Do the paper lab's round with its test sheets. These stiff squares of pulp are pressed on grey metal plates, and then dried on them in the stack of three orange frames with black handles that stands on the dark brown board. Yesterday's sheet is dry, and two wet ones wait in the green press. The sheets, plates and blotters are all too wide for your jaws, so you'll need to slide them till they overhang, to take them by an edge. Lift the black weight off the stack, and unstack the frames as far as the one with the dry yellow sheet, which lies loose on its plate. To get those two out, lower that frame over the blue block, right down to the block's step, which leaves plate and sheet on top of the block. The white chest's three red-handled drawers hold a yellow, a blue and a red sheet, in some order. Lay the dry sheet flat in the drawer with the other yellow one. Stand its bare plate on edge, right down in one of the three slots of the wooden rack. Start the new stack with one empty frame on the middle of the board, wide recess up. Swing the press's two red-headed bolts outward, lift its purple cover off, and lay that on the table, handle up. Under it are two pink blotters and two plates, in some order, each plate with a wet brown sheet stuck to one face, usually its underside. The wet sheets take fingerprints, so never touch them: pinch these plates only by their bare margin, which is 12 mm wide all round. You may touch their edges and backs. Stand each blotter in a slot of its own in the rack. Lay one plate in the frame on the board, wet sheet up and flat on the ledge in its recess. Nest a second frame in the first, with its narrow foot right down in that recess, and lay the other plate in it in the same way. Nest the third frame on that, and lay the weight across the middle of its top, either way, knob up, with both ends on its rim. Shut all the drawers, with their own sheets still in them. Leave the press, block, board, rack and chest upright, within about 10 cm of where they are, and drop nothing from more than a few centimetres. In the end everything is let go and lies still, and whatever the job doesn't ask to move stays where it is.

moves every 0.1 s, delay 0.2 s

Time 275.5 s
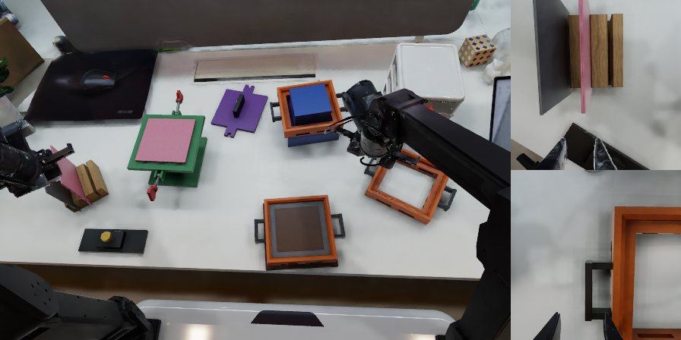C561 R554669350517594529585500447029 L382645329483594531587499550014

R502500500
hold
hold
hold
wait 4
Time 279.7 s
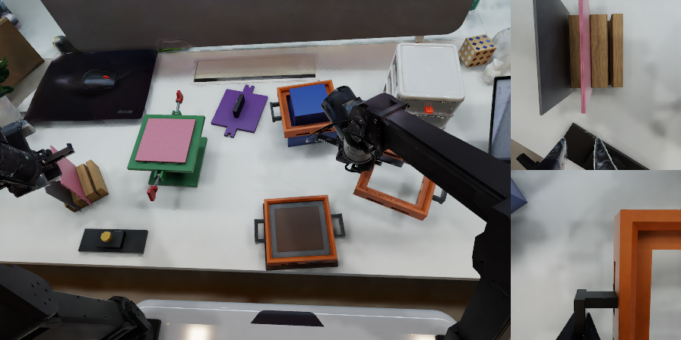C561 R541665344514594530591500458006 L382645329483594531587499550014

R442489459501486498495
R441493460501486499495
R442497460501486498495
R443497462502486499495
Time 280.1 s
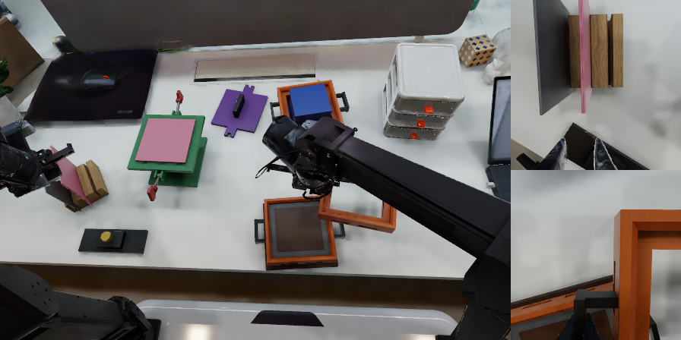C561 R516660329507594532598500479006 L382645329483594531587499550014

R449497467502488499495
R456497471502490498495
R472504482502494498495
R486511490502496497495
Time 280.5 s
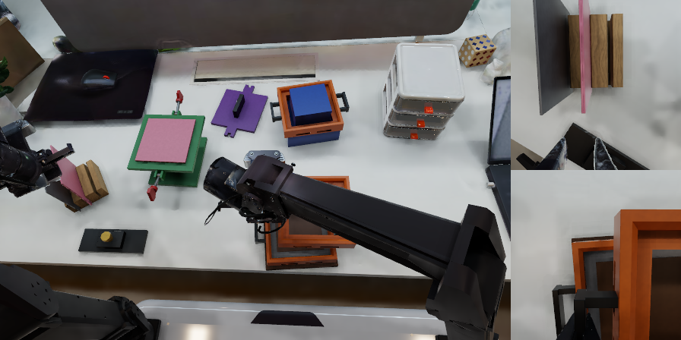C561 R492660315500594533600501498006 L382645329483594531587499550014

R496512499
R500511503
R502505504
R502500504
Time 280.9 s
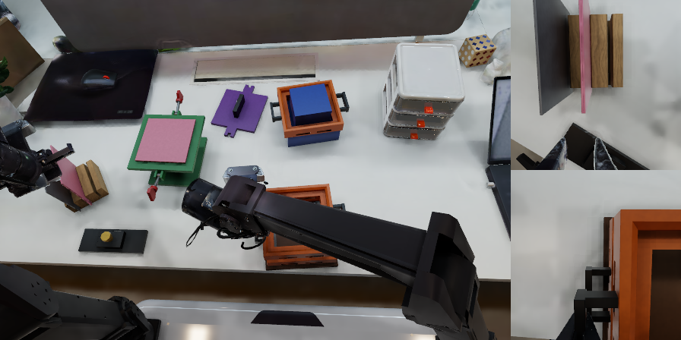C561 R485664310499595532600499504006 L382645329483594531587499550014

R502498504
R502498503
R502498503
R502498503
R502498503
R502498503
R502498502
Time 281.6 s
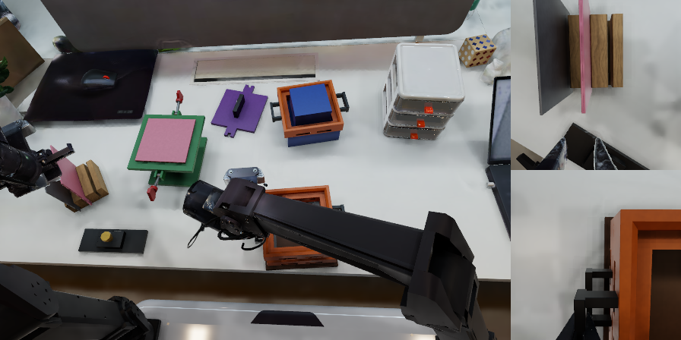C561 R485665310499594533600499504006 L382645329483594531587499550014

R502499501
hold
hold
R501504501
